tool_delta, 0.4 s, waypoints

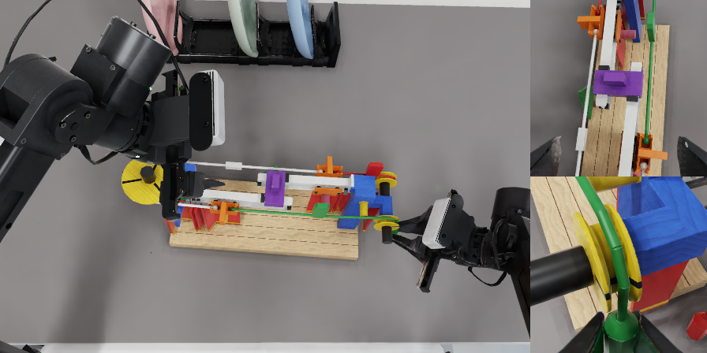R 245 749 249, -72 61 34, 43 0 90, 16. L -38 534 270, 58 80 15, 4 16 -99, 59. Camera 853, 4 91 42, 100 -4 0

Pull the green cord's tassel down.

R471500525499499500484 L500500500500500500501
